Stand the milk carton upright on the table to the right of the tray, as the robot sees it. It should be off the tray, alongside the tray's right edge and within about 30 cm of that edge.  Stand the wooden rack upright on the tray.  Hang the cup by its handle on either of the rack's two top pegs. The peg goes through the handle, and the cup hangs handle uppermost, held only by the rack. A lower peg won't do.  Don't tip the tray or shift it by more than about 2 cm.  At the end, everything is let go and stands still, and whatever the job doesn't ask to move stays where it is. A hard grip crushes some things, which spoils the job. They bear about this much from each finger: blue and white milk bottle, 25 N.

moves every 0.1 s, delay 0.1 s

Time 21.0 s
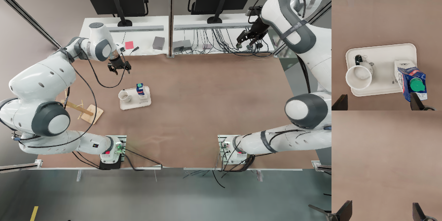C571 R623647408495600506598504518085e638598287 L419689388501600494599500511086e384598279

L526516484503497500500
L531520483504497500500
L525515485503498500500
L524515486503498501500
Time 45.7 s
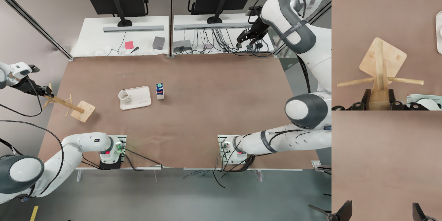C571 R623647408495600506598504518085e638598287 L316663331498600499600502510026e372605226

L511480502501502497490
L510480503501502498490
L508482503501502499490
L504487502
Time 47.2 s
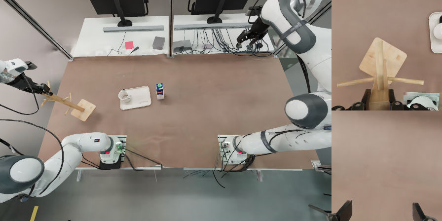C571 R623647408495600506598504518085e638598287 L319658331500600499600500508026e372604227

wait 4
L508500504501502500490
L517500508501504500490
L530500513501507500490
L541499517500509501490
L546499518501510501490
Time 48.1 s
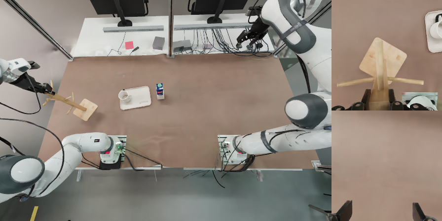C571 R623647408495600506598504518085e638598287 L323659334501600499600499504026e372604227

L548499518501511501490
L547499517501510501490
L547499516501510501490
L535498511501506501490
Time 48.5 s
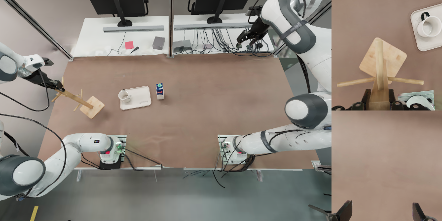C571 R623647408495600506598504518085e638598287 L337659340500600499600500491026e372604228

L535498511501506500490
L536498512502506500490
L542499515501507500490
L534499513501506501490
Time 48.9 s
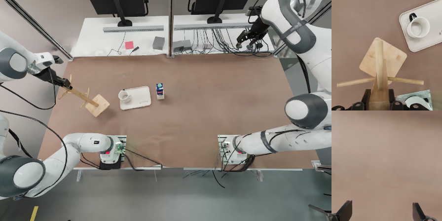C571 R623647408495600506598504518085e638598287 L348659343501600499598499482026e371604229

L535499514501506501490
L537499515501506501490
L542499517501507501490
L534499514500505501490
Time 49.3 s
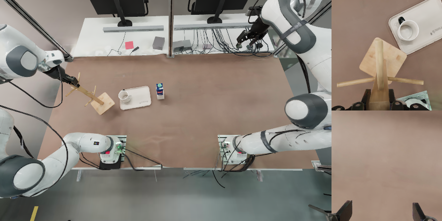C571 R623647408495600506598504518085e638598287 L359659347500600500596500473026e371603230

L535499515500505501490
L536498516500506500490
L541496519500507500490
L532495516500505500490
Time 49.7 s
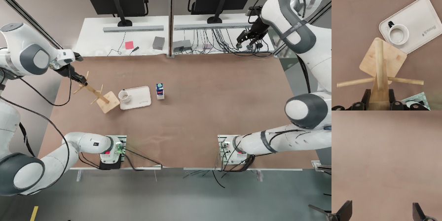C571 R623647408495600506598504518085e638598287 L370660351500600500594500465026e371602233

L534494517500506501490
L536494518500506501490
L542494520501507501490
L533494517501506501490
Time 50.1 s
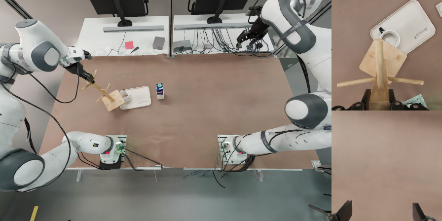C571 R623647408495600506598504518085e638598287 L380660355500600500591500458026e371600237

L535494517500506501490
L536494518500506500490
L542493520500508500490
L533493517500506500490
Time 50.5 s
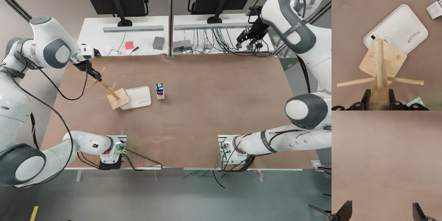C571 R623647408495600506598504518085e638598287 L391660360500600500587500451026e372599243

L535494517500507500490
L537494518500508500490
L542493520501509500490
L533493517501507500490
